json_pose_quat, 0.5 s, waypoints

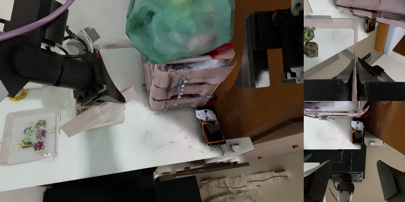R 274 -273 320, 50 -1 -87, 0 -100 2, 87. L 328 -12 200, 20 -67 -71, -5 -73 68, 3. Camera 122 -26 564, 46 -14 -88, -16 -98 8
{"right": {"position": [0.274, -0.273, 0.320], "rotation": [0.007, 0.966, 0.004, 0.257], "gripper": 0.087}, "left": {"position": [0.328, -0.012, 0.200], "rotation": [0.366, 0.925, 0.013, 0.100], "gripper": 0.003}}

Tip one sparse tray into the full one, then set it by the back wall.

{"left": {"position": [0.382, -0.002, 0.202], "rotation": [0.456, 0.868, 0.195, 0.010], "gripper": 0.000}}
